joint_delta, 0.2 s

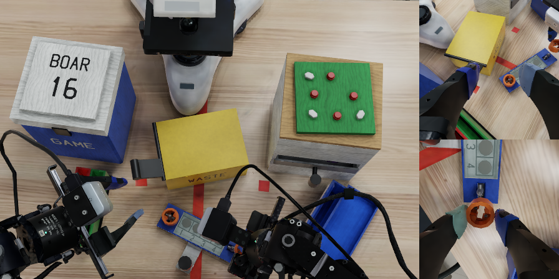R joints 8 39 -54 102 23 15 -52, 168 -76 53, 10 24 -96, 93 -37 0, 29. L joints 24 -46 7 115 -18 -30 6, 217 92 183, 51 -71 -48, -84 -53 -10, 42. Camera 58 -25 903, 33 1 -94, 4 -100 0

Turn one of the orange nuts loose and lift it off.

R428537526506499424552471 L393465603472502490562499
